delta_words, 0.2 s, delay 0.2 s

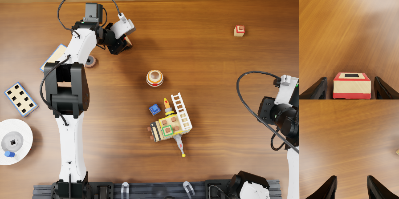R 345 708 209, 11 86 49, 97 0 -22, 35. L -94 882 527, 58 76 30, 46 0 -89, 52. Camera 903, 0 95 31, 100 0 0

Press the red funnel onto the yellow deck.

R right 0 tipaway 0 open 1 L down 2 near 1 tipaway 0 close 3
